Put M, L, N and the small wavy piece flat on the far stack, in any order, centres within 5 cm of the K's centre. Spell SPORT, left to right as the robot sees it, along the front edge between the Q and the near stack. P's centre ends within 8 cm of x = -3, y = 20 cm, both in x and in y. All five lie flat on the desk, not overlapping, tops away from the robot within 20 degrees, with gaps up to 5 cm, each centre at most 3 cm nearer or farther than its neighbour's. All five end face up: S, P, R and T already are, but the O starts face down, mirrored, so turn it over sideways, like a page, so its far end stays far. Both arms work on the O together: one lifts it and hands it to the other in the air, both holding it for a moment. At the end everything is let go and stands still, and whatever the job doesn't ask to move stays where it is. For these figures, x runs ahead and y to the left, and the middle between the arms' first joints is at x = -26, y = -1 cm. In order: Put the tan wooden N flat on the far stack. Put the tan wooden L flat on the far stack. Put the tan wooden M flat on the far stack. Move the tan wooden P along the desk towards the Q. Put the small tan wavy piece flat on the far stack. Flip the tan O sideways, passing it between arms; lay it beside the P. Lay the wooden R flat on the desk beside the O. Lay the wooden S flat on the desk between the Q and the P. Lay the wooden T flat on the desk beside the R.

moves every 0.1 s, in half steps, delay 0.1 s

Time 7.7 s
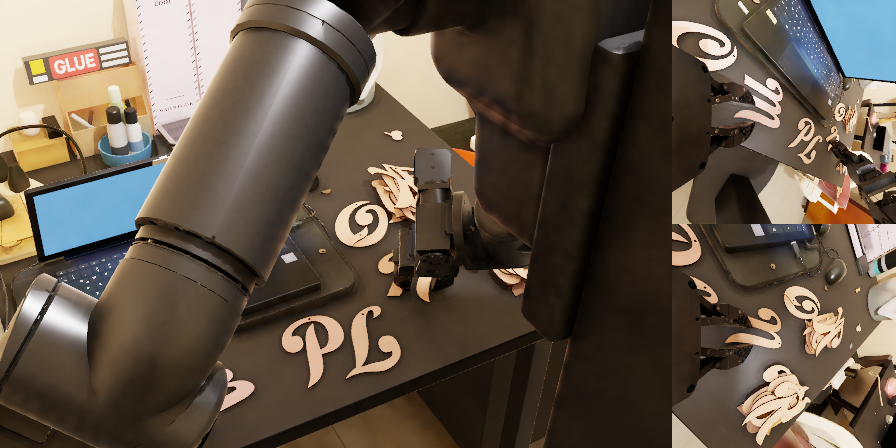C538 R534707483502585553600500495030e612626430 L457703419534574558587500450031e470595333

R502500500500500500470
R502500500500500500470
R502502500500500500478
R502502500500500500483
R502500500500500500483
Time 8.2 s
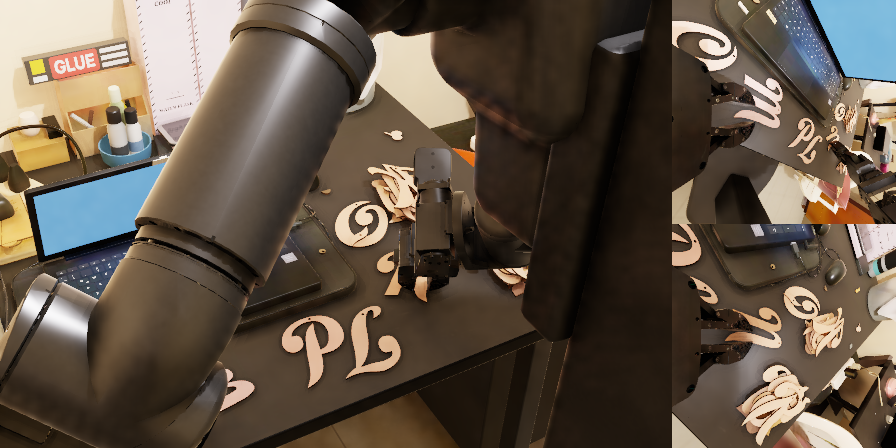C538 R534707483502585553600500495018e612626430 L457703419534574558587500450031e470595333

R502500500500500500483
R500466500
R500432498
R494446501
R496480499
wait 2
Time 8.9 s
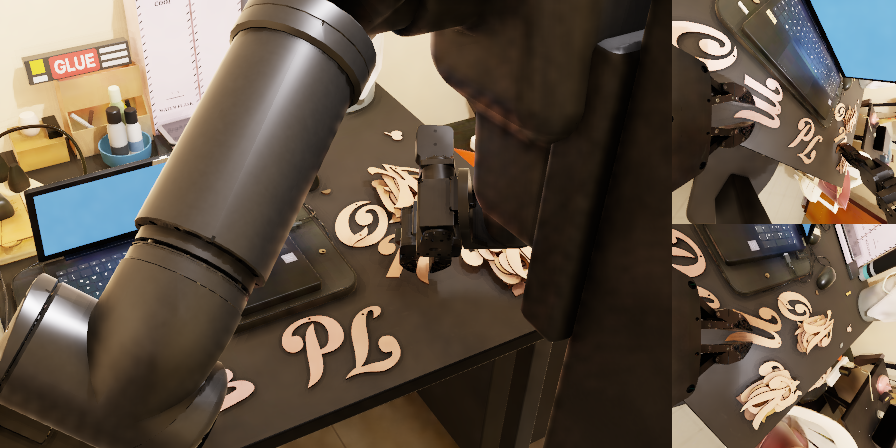C538 R534698484502585553600500495018e615626432 L457703419534574558587500450031e470595333

hold
R505488526500492500490
R508478553500484502490
R511468577503482504490
R510470580503476504490
R508476582503470506490
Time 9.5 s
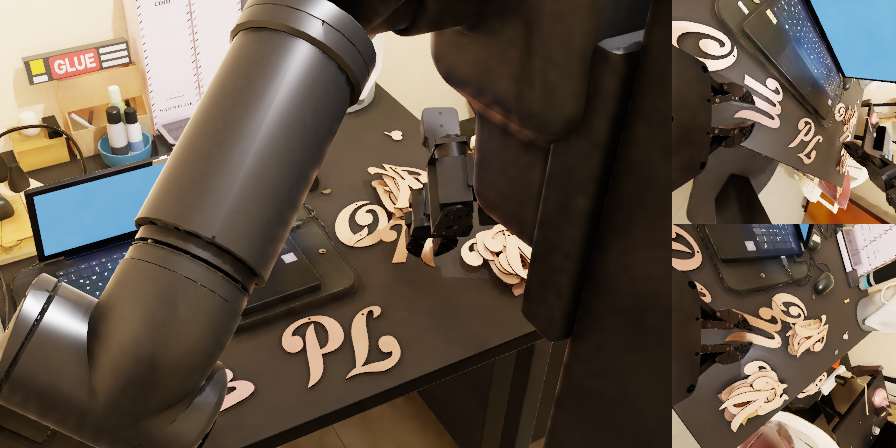C538 R536695493494586551600502510018e622624440 L457703419534574558587500450031e470595333

R508482564505482503490
R510488561505480503490
R504496562501468504490
R517494588505466503490e538472568
R513490589505466503490e531470565
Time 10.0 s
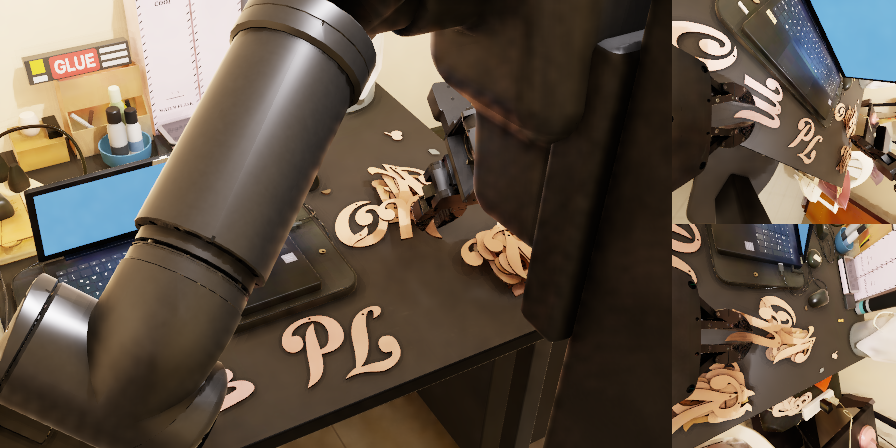C538 R537693508477585548593505535018e631619455 L457703419534574558587500450031e470595333

R517494584503468504490
R515494587503468504490
R511494557502482502490
R510496551504486499490
R504504542500484502490
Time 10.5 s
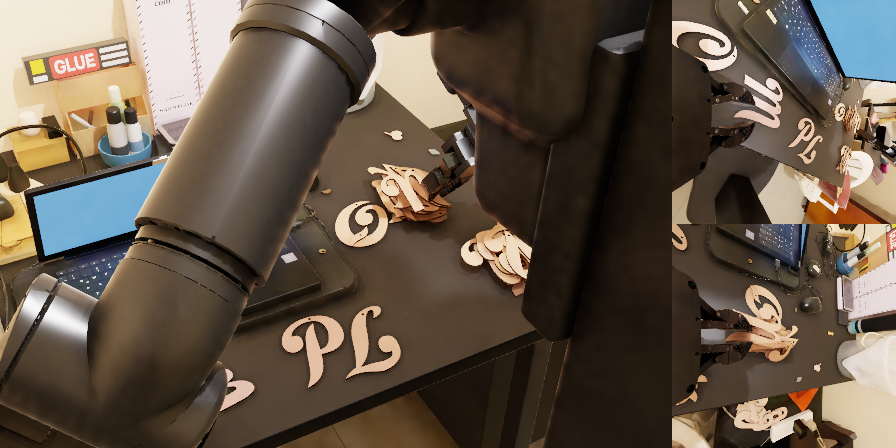C538 R539693522464584541582508556018e637612468 L458703419534574558587500450031e470595333

R513502555502486500490
R506504542502492500490
R504506532
R503508524
R500506520
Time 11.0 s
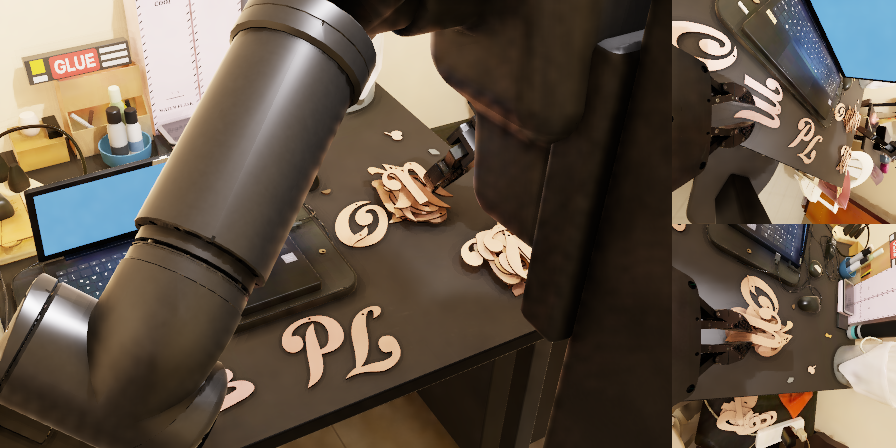C538 R542695531462584539578507562018e636610473 L458703419534574558587500450031e470595333

R498504519
R497504517
R498502513
R498504509
R497508505
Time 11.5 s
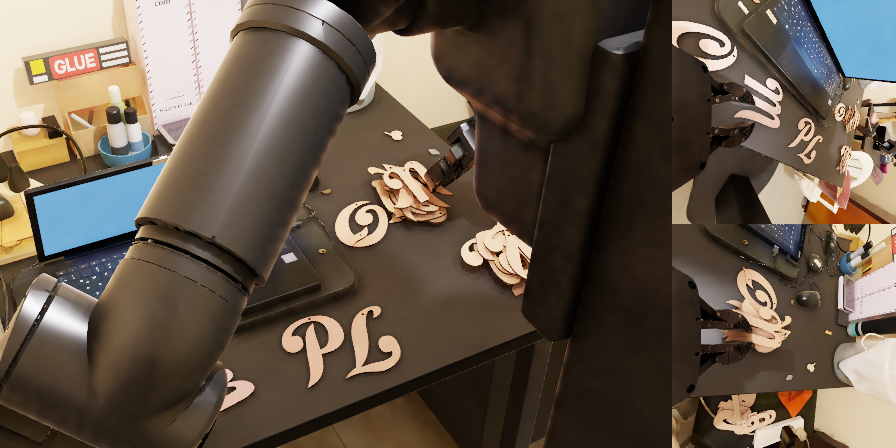C538 R543697534462584540579507562018e635610474 L458703419534574558587500450031e470595333

R497506505
R496502503500500502514
R495498505500500502510
R496498503500500500508
R496498503
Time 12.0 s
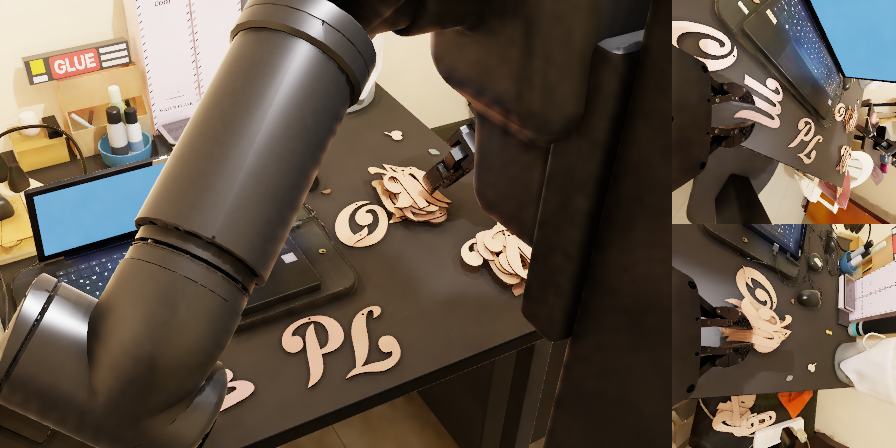C538 R543698534462583539579507562026e635610474 L458703419534574558587500450031e470595333

R496498503
hold
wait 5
R493488473500490500500
R485476446502480500500
R486480450502484500500
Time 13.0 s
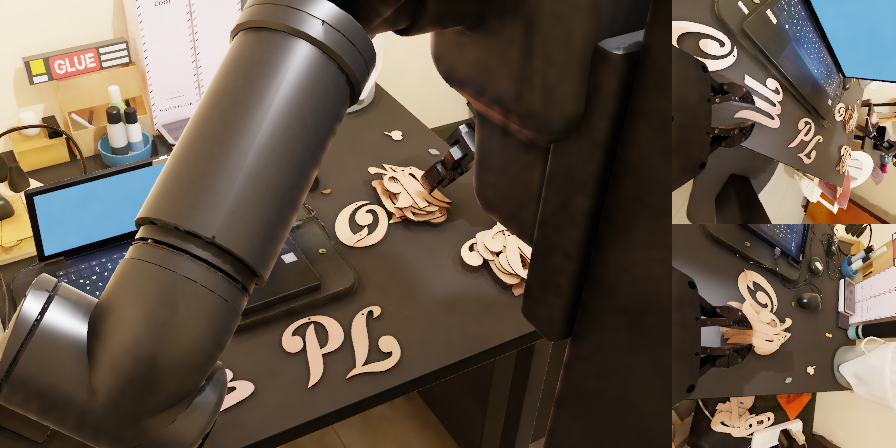C538 R541695530459583538575506566026e636610474 L458703419534574558587500450031e470595333

R487496443500482500500
R485502434500478498500
R481504422500474498500
R479504423500472500500
R483506422500472500500
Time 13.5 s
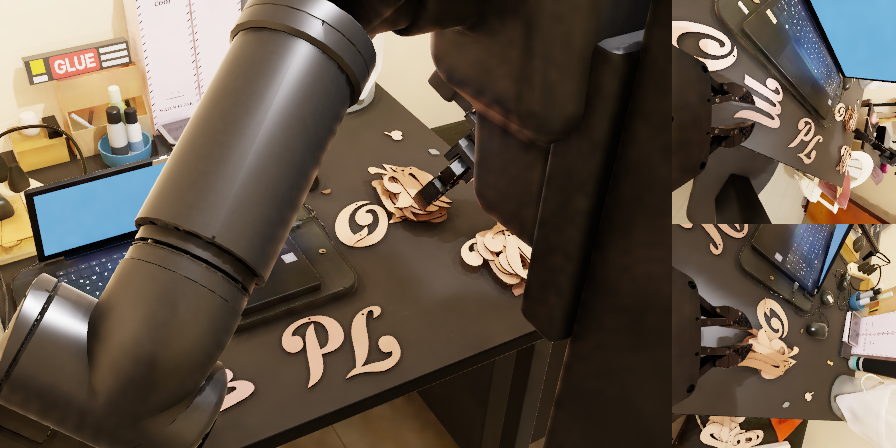C538 R536695515453583530560505580026e639608474 L458703419534574558587500450031e470595333

R483506422500474498500
R480504420500474498500
R479502423502474500500
R478500427502474500500
R479502425500474498500
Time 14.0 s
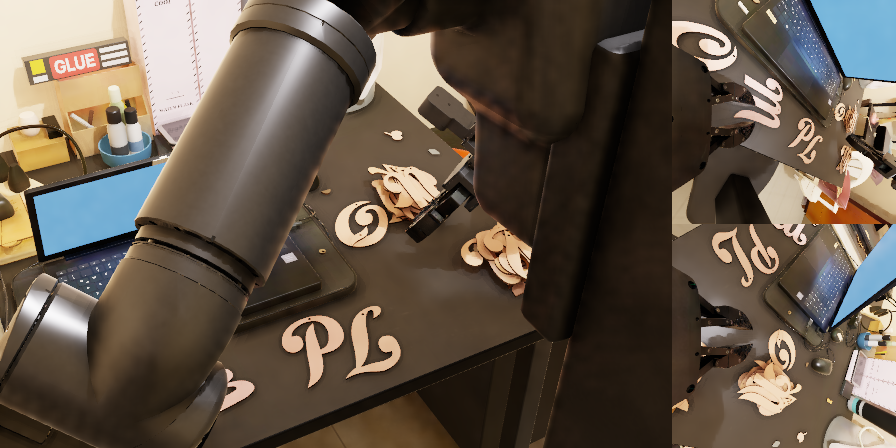C538 R531696496449583520541503591026e639608473 L458703419534574558587500450031e470595333

R478498427500472500500
R477498425500472500500e490510492
R479500425502474500500e488512490
R476500419500474500500
R480504418500474498500
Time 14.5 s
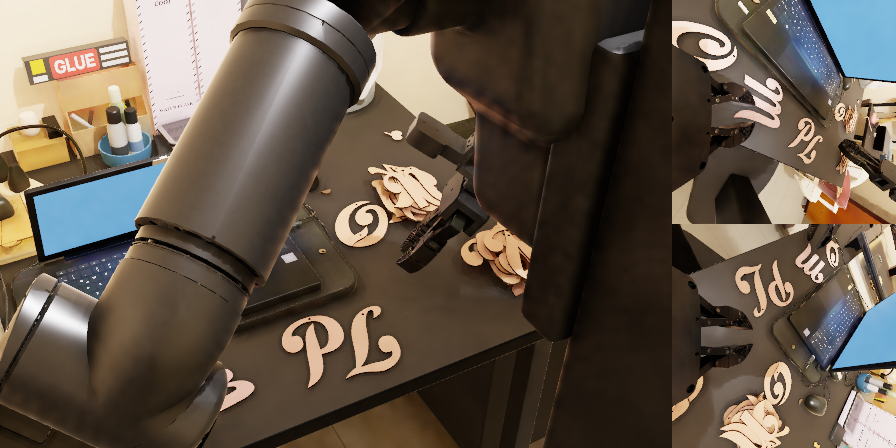C538 R526697478446584509518502598026e636610473 L458703419534574558587500450031e470595333

R478500427500474500500
R477500425500474500500
R479500427502474500500
R477500423500472500500
R479502423500472500500
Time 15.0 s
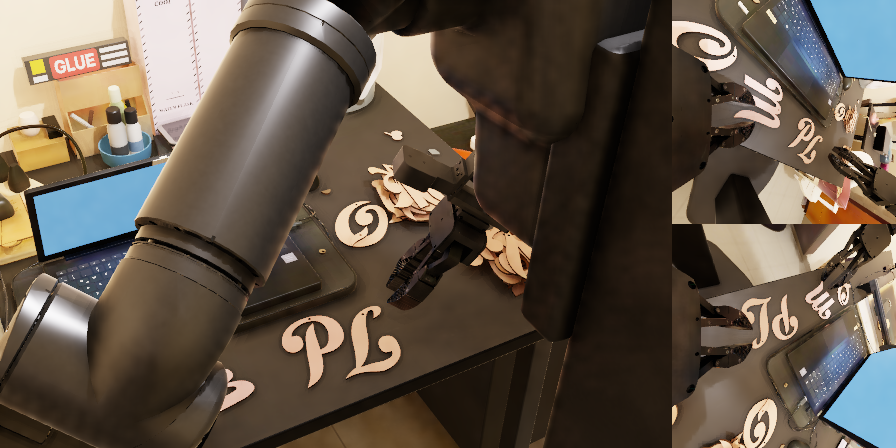C538 R521697460446584497496501600026e630612474 L458703419534574558587500450031e470595333

R479502433502476500500
R487500456500484500500
R490506467500490500500
R493516473500492500500
R493516467500492498500
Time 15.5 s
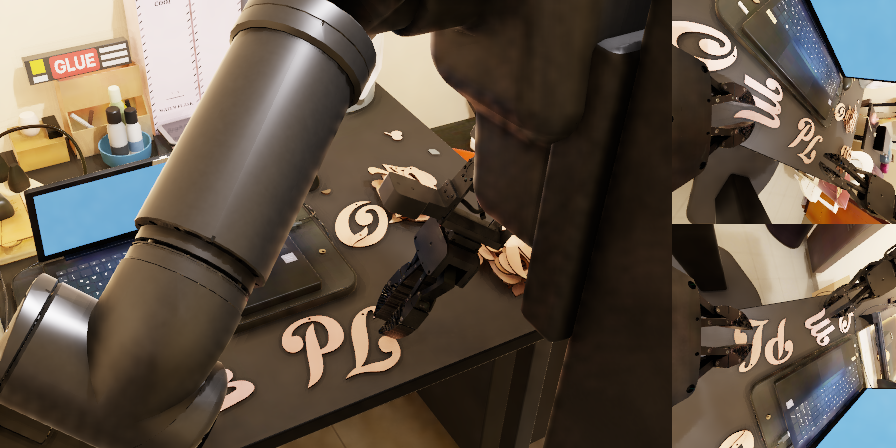C538 R517699448447584490482500598026e625615474 L458703419534574558587500450031e470595333

R495514474e489510486
R492508481500496500500e493510487
R498510480
R499508484500496500500
R498508480
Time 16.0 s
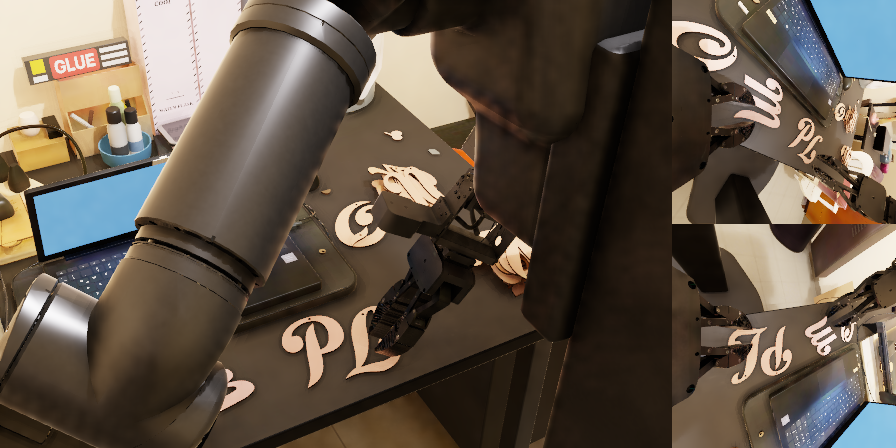C538 R516701444448585489478499598026e622616472 L458703419534574558587500450031e470595333

R497508482
R495506487498498500500
R500504490
R501502494
hold
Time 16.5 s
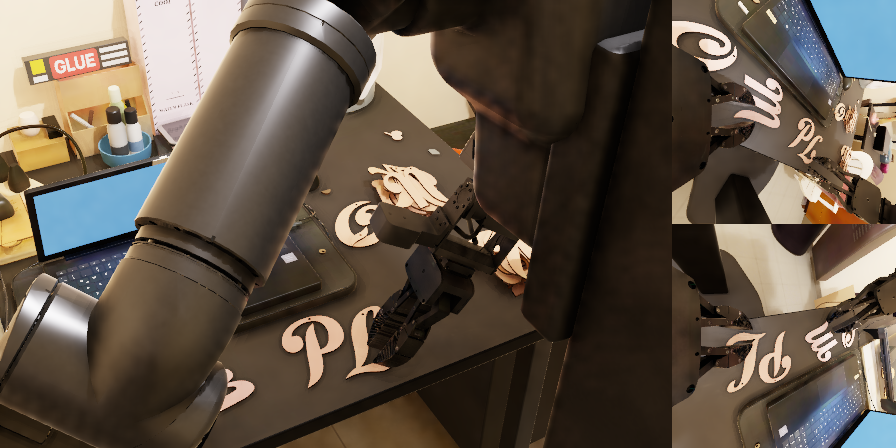C538 R516703442448585488477500597026e621617471 L458703419534574558587500450031e470595333

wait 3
R497504496
R495508497
R493512495
R493512497
R493512495
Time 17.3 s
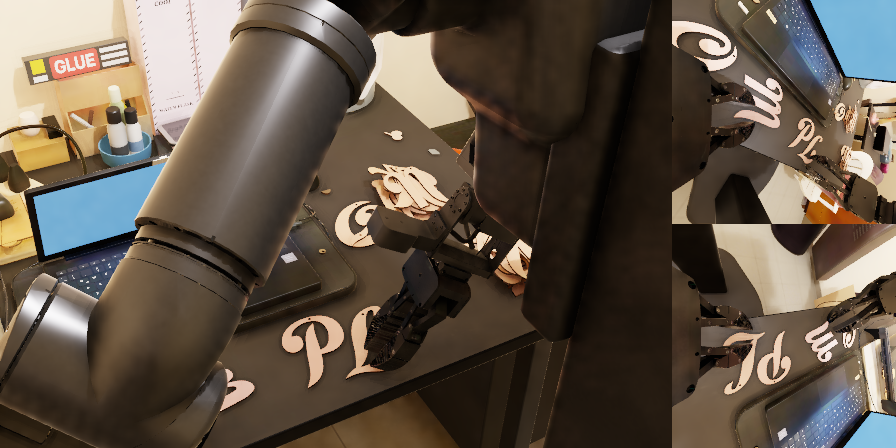C538 R514704441448585488477500597026e620618471 L458703419534574558587500450031e470595333

R493512497
R497510496
R500508498
R500508498
R500506498
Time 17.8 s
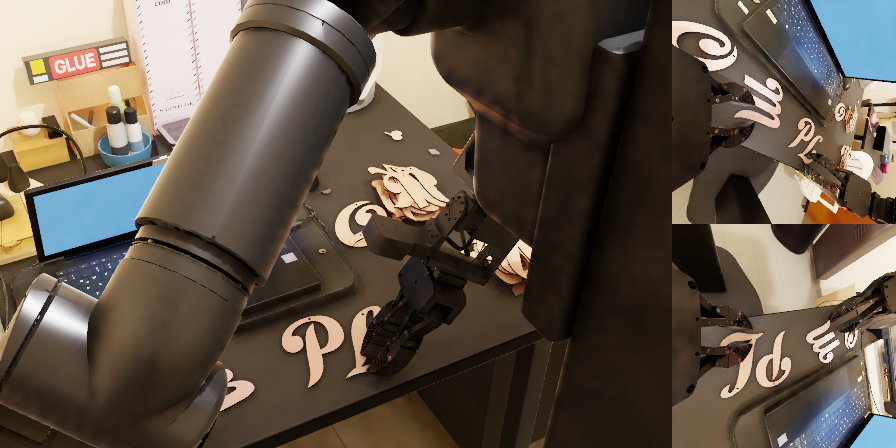C538 R513707441448585488477500597026e618618470 L458703419534574558587500450031e470595333

R502506498
R500500500
hold
hold
hold
R500500500500500500474
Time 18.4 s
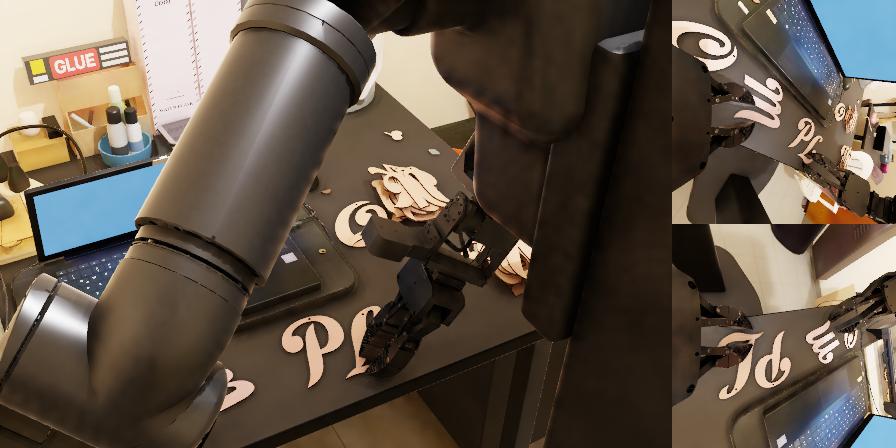C538 R513707441448585488477500597026e618618470 L458703419534574558587500450031e470595333

R500500500500500500474
R500500502500500500481
R500500502500500500486
R498500502500500500486
R498500502500500500486
R498466502
R500430502
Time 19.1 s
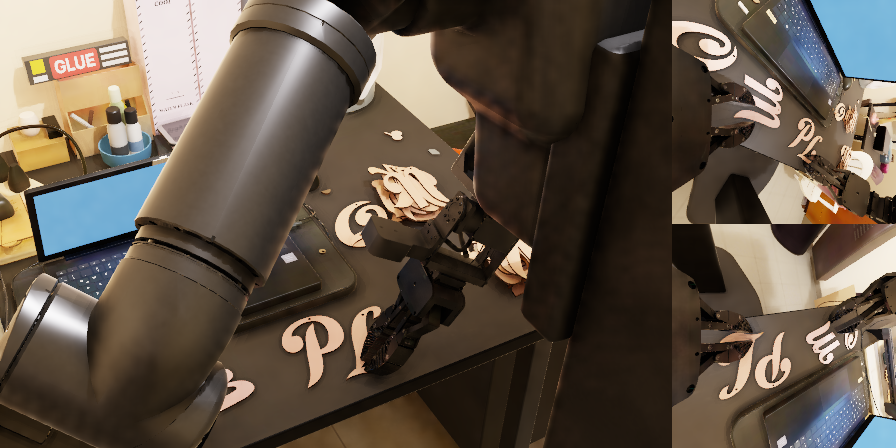C538 R514706441450585487476501597014e618618470 L458703419534574558587500450031e470595333

R492442502
R492476502
hold
hold
hold
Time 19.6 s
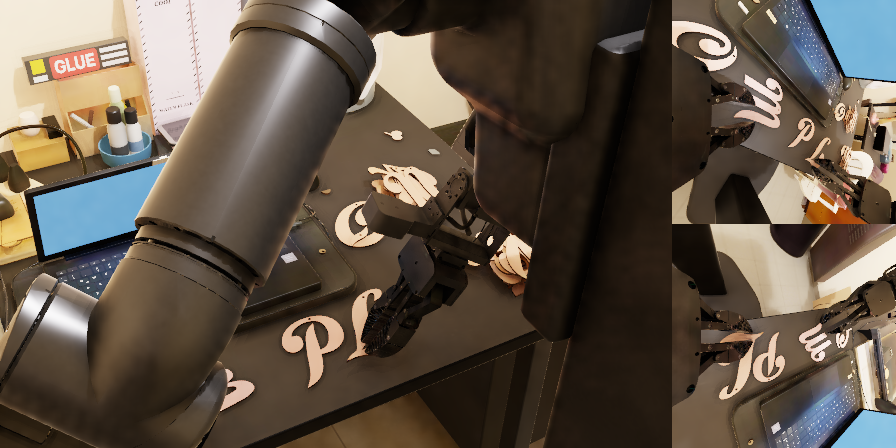C538 R513698441448585487476500597014e620617473 L458703419534574558587500450031e470595333

R505486527
R512472553500498502490
R514464573
R507474547
R505484548501498504490
R513488557498496502490
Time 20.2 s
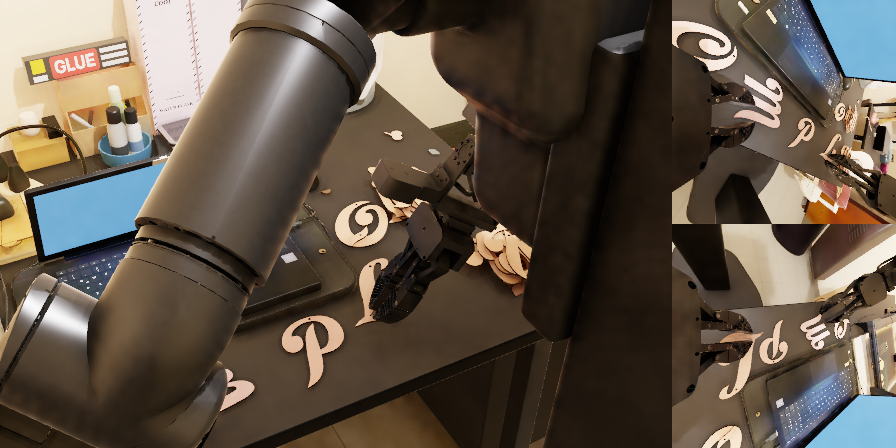C538 R516693452447584486475501597014e624612479 L458703419534574558587500450031e470595333

R519490578502496502490
R510492553
R510498553502498502490
R514500558500496502490
R520502580502496502490
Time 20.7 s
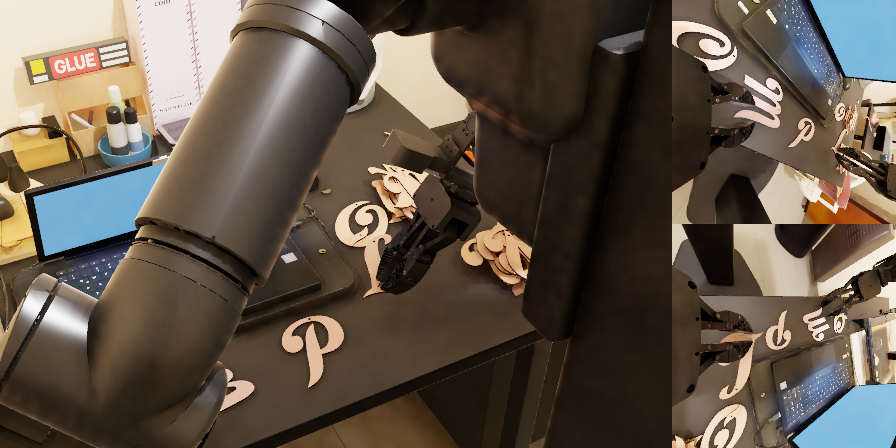C538 R520691467446583485472500596014e629605485 L458703419534574558587500450031e470595333

R514502552
R514502552500498502490
R515500558
R522504579502496502490
R511500555
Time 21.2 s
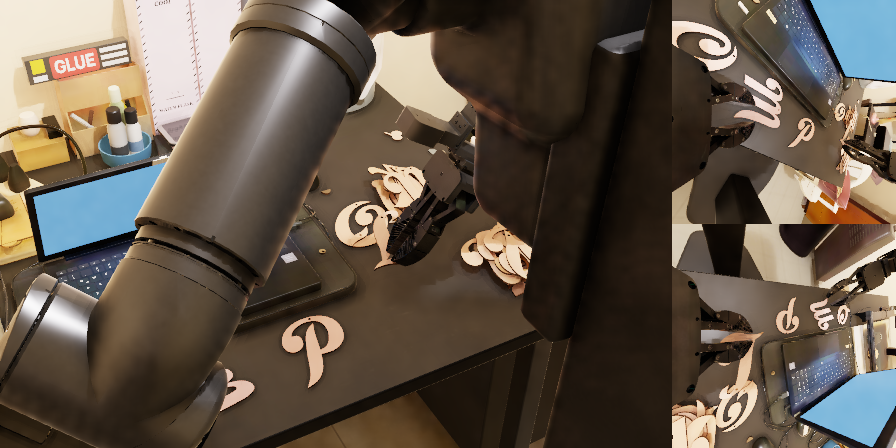C538 R524691482445582483469499595014e633600489 L458703419534574558587500450031e470595333

R513500555e507492503
R514500558498496502490e507492503
R519502578
R517504556
R513498555502498502490
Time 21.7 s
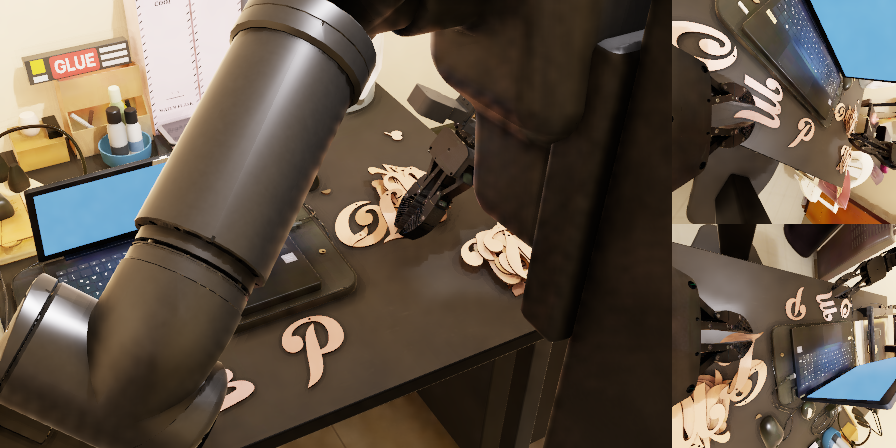C538 R527691497445582482467499594014e634597491 L458703419534574558587500450031e470595333

R514498560500494502490
R520502580
R514500558502498502490
R510500553
R513502557500496502490
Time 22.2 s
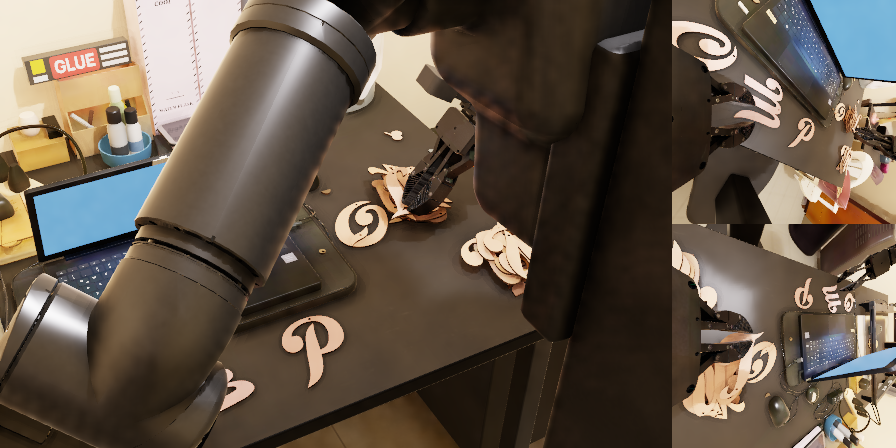C538 R531691509444581480463498593014e633595493 L458703419534574558587500450031e470595333

R515504566
R510502551500498502490
R507506537
R506510531
R505510527
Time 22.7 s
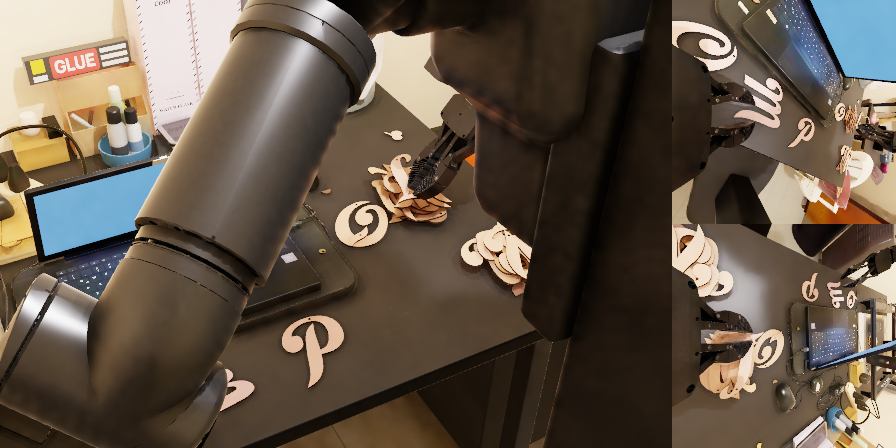C538 R534693521444580479462498592014e630595494 L458703419534574558587500450031e470595333

R502506522
R502504518
R501504514
R501504514
R500508508
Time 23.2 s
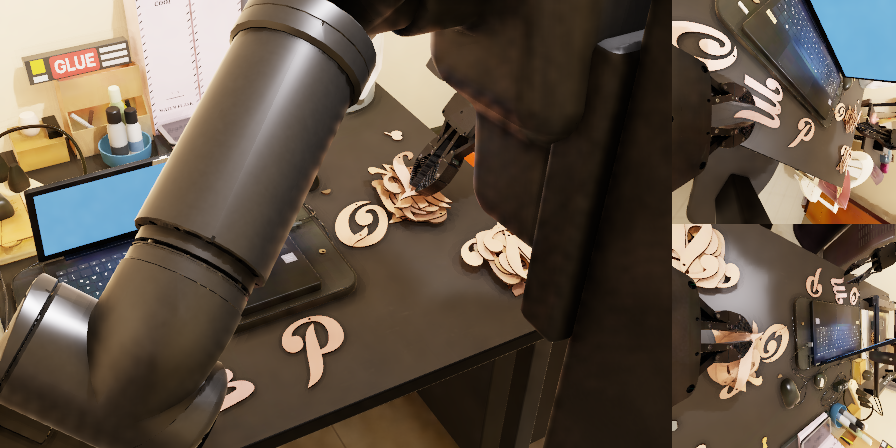C538 R535695526444580479462498593014e628596495 L458703419534574558587500450031e470595333

R499512504
R498510500
R502506498500500500514
R501504496500500500510
R501502496500500500508
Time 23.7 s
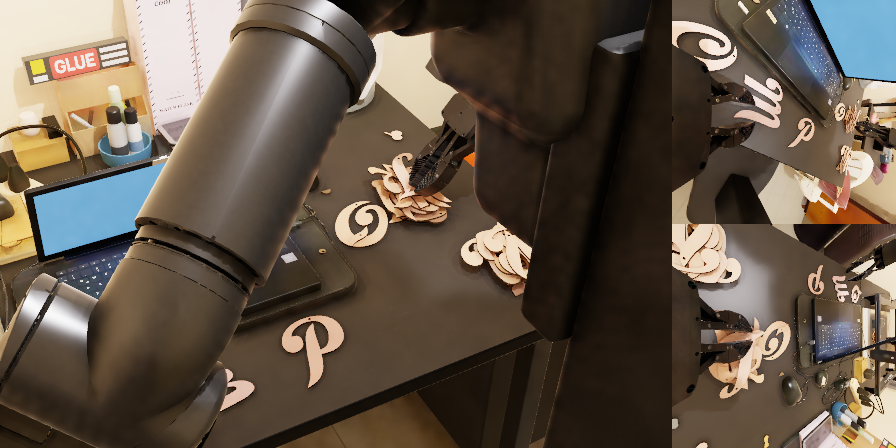C538 R535696527444580480462497593021e626596495 L458703419534574558587500450031e470595333

R501502496
R501502496
R502502498
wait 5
L500504502
L501510504
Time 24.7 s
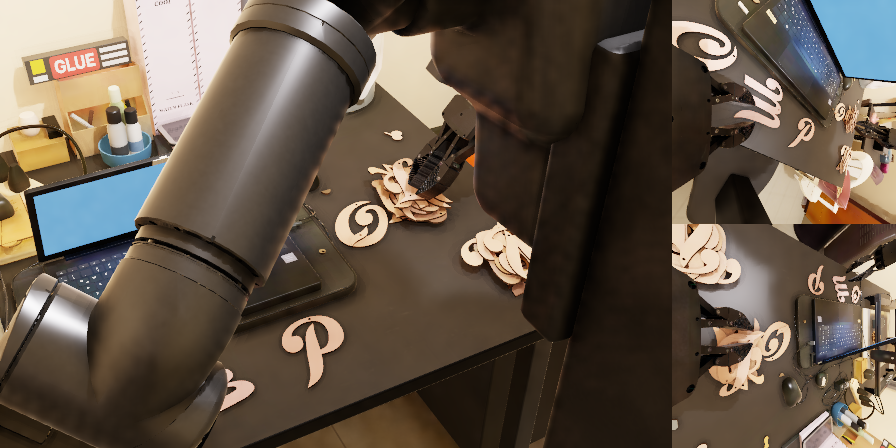C538 R535696527444580480462497593023e626596495 L457703419534574558587500450031e470595333

L503510504
L505512503498500500500
L505514503
L504512501
L502510500
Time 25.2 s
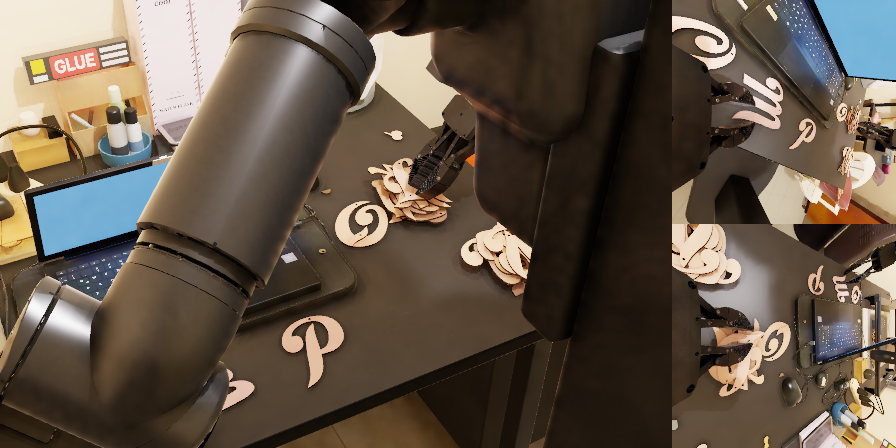C538 R535696526444580480462497593023e626596495 L458706420534574558587500450031e470597335

L502510500
L502510500
L502508500
L502508500
L502510498
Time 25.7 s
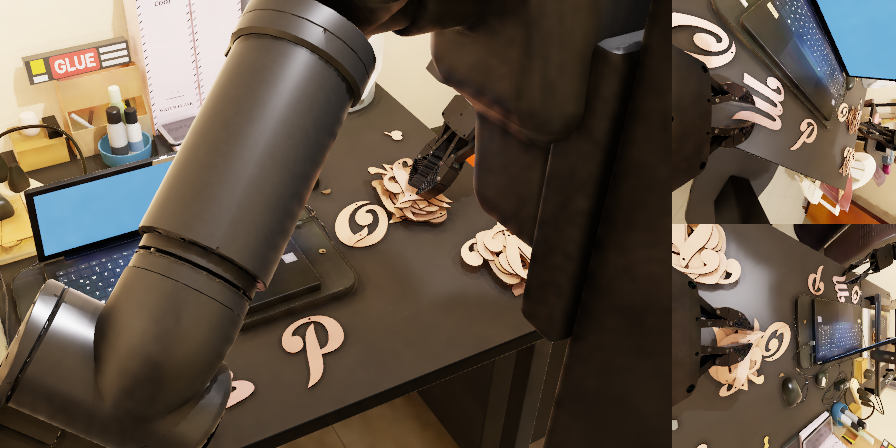C538 R535696526444580480462497593023e626596495 L458707420534574558587500450031e471598336

L500500500
L500500500500500500500
L500498498
hold
L500500500500500500470
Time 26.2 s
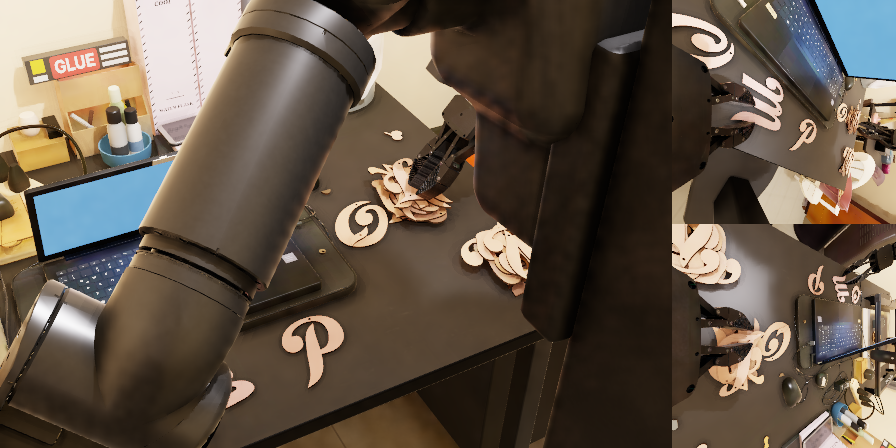C538 R535696526444580480462497593023e626596495 L458707421534574558587500450031e471598336

L500500500500500500470
L502500500500500500478
L500500500500500500484
L498500500500500500484
L500500500500500500484
L500464500
L500430500
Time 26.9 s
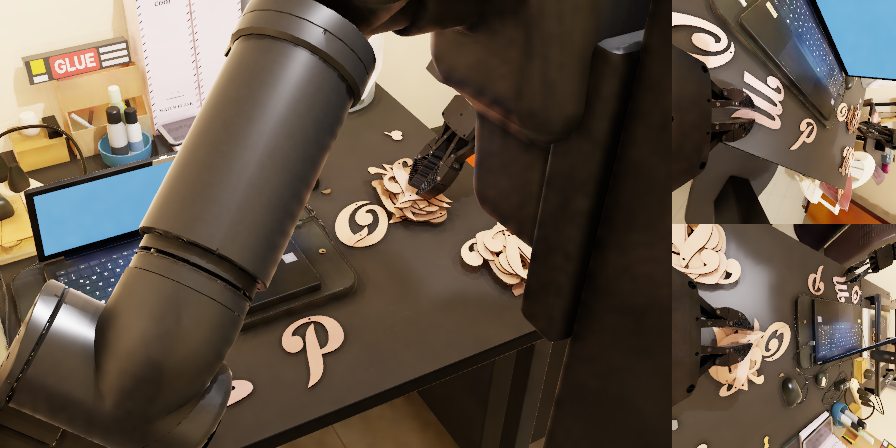C538 R535696526444580480462497593023e626596495 L458705420534574558587500450017e470597335

L500446502
L502480502
hold
hold
hold
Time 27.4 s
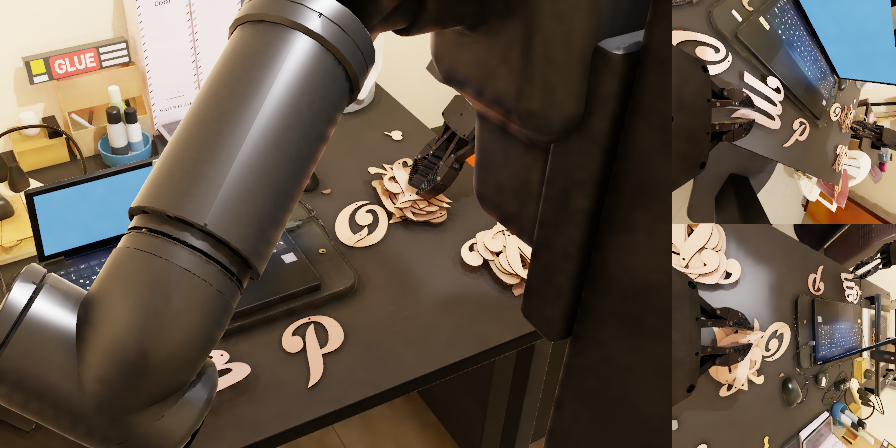C538 R535696526444580480462497593023e627596495 L458698421534574558586500450017e469592331

hold
hold
R521474514501492496500 L522474530
R545446530502486491500 L545450563
R543452544506482491500 L553452575502504502490
R534476538509480492500 L550470566
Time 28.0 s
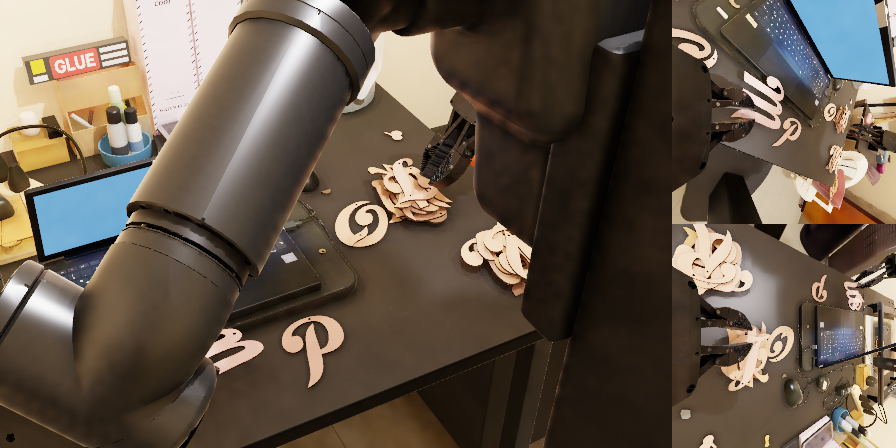C538 R542690531450583476454498589023e628593497 L464691430534574558587500450017e469592331

R530494527507480493500 L544484559
R532496528504480491500 L544490561502504502490
R530496531504480491500 L545496563
R531496533506480491500 L547498564500504502490
R521496522505488493500 L529496543
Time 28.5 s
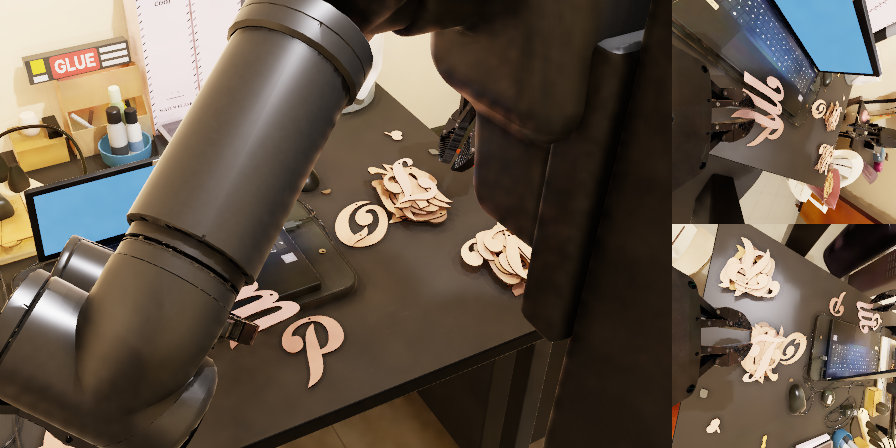C538 R551690536462588472438498579023e625590500 L475690444534575557586500449017e469597336

R504494511 L529496545
R496496503 L535502552501502504490
R496498501 L548496566
L529496543
L529498543502504502490
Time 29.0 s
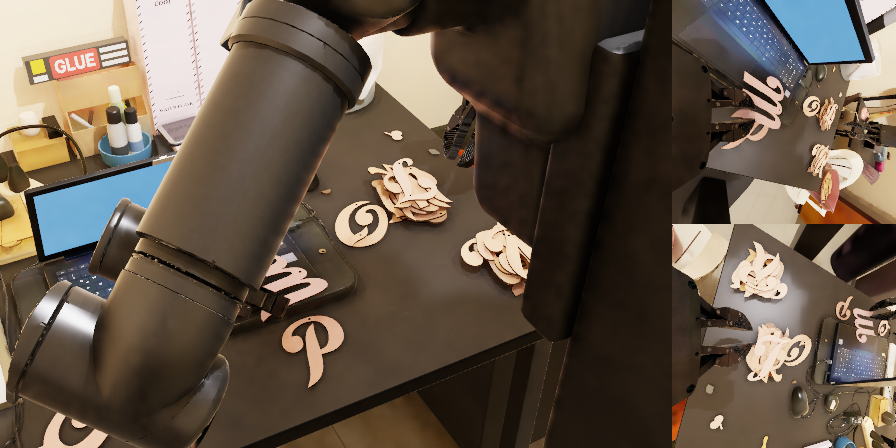C538 R551689538463589472437498578023e624589500 L483689455535575557585501447017e470604343

L533502553
L545498564500504502490
L529496543
L529494545
L535500552
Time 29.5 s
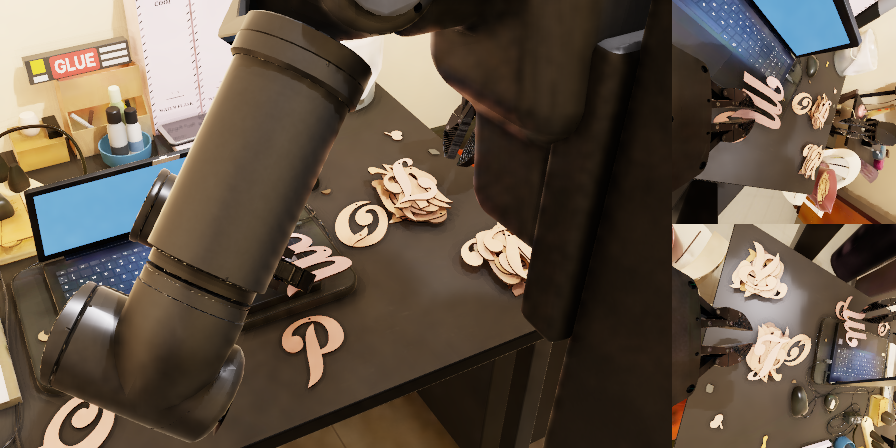C538 R551689538463589472437498578023e624589501 L490689466534576556584501446017e471611352

L545498564502504502490
L527500542
L527500542
L534504550499502504490
L546498566
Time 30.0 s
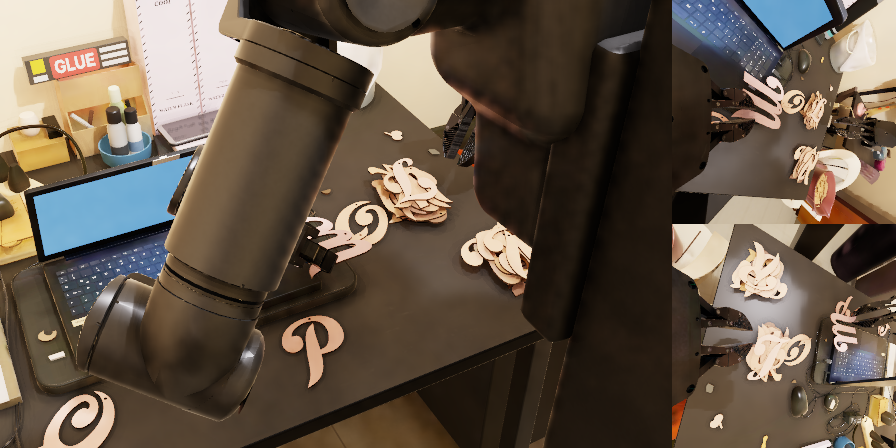C538 R551689538463589472437498578023e624589501 L500689478535576555583502445017e474617362

L527498544
L525498542
L530502551499502504490
L546498566
L527498544
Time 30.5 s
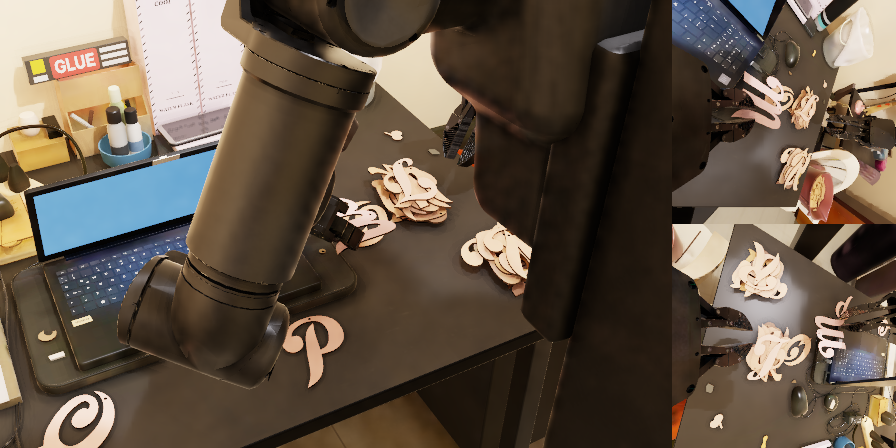C538 R551689538463589472437498578023e624589501 L509689491535576554582503443017e479622375

L524500540
L530502551501502504490
L545498564
L525498542
L522500540500502502490
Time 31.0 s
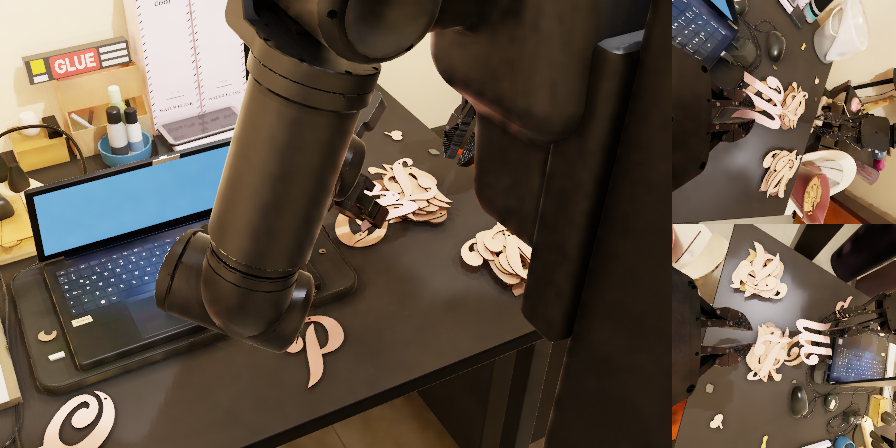C538 R551689538463589472437498578023e624589501 L517688502536576555582503442017e483625388

L531502553499502504490
L544498567e513496575
L527498544e497492549
L524502540500504502490
L533506544
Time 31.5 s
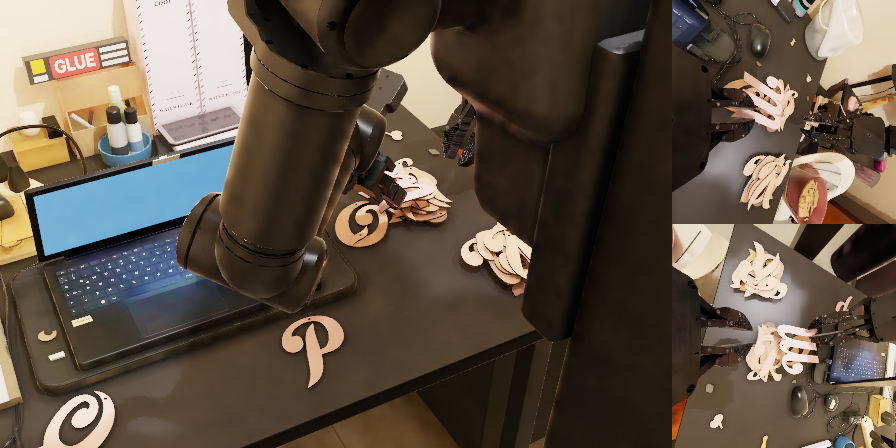C538 R551689538463589472437498578023e624589501 L524690513535577553581504441017e486624400

L538500550
L525500536
L518506527e497488537
L515510524e490486534
L512510522
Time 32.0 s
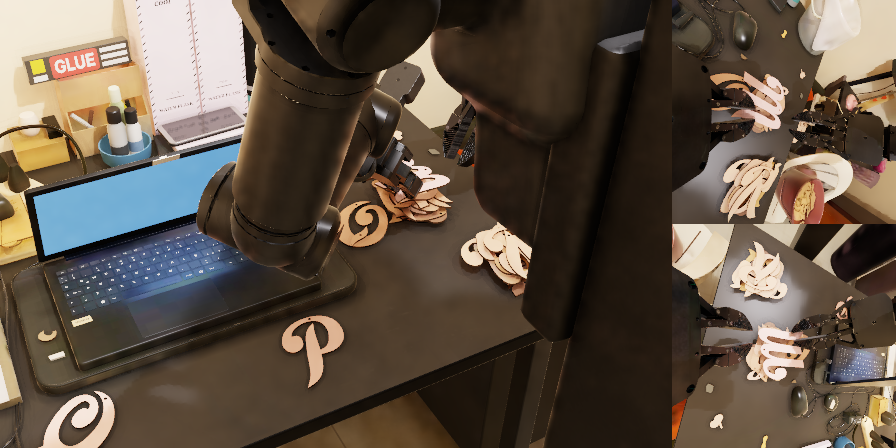C538 R551689538463589472437498578023e624589501 L530690521535577554581504441017e489622409

L510508518
L513504516
L511506514
L510504510e488488521
L507508507e481488520
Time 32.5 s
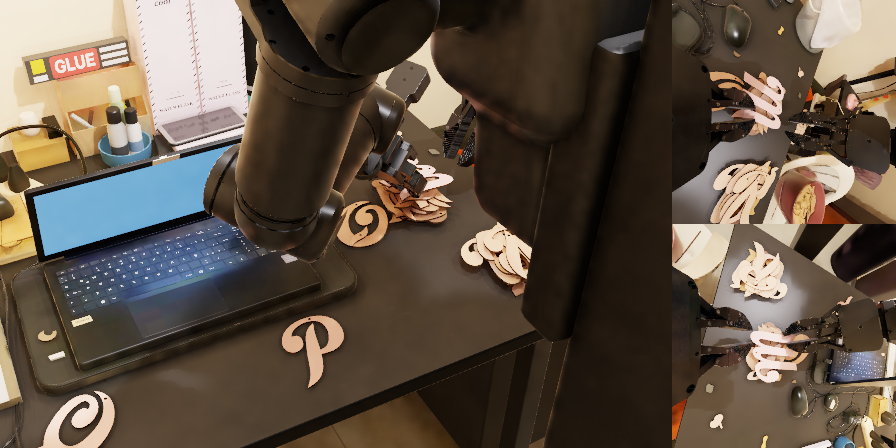C538 R551689538463589472437498578023e624589501 L533692524536577553581503441017e489621414

L497512505
L498512500
L500506500498502502514
L500500502500502502510
L500498502500500500508
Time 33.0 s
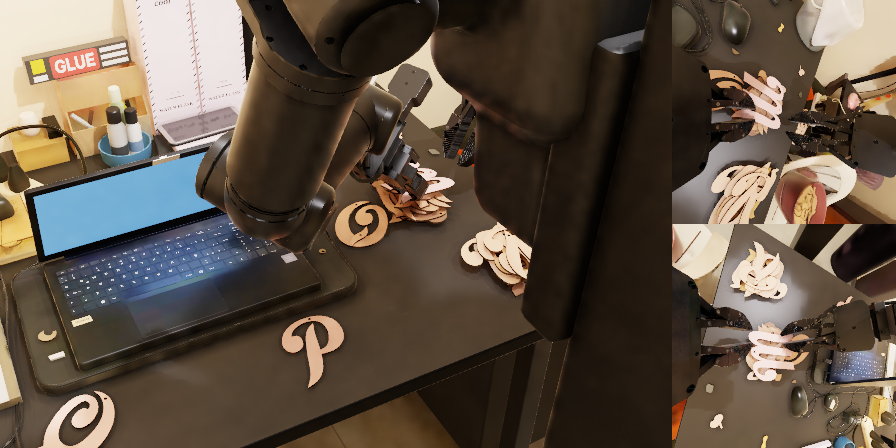C538 R551689538463589472437498578023e624589501 L533694525535577553580505441024e488620415

hold
hold
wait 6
R477500484502500498500 L489490476498490500506
R451500467505498495500 L478480449498480500506
R453496468504496497500 L483486456498486498505
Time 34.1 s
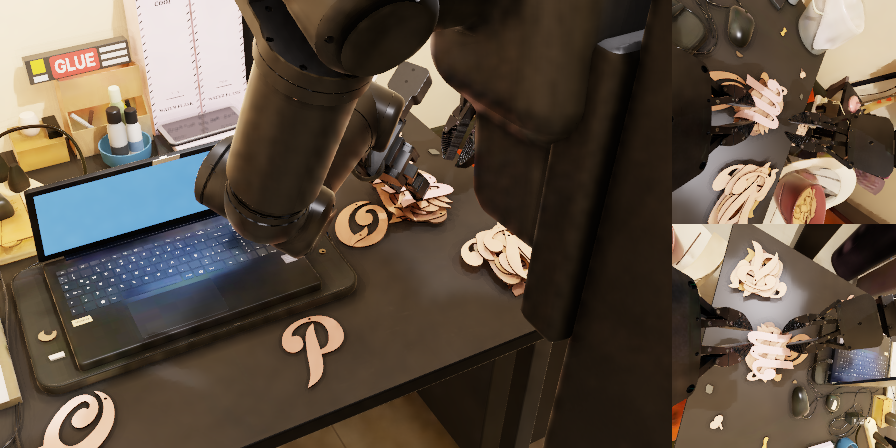C538 R547689535465590474437499578023e623589501 L530692521531578555584505446029e487621412

R460496473502496498500 L483500452498486498500e487512456
R463500479503498495500 L471504445498478498500e491514443
R451498469505496495500 L468512431494476499500
R451498467505496495500 L472510432496476499500
R453498468503496495500 L470506432496474499500
